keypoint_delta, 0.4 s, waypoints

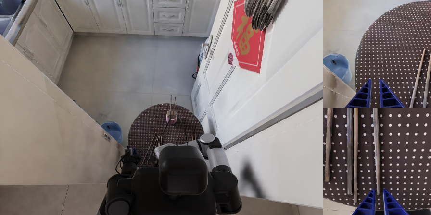R -1 1268 100, -1 100 -1, 100 1 2, 13. L -202 1182 204, -2 57 82, 100 0 2, 13. Camera 1314, -1 92 39, 100 1 0

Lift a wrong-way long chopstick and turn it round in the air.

R496501494505500501496500501 L500500500496500500505500500
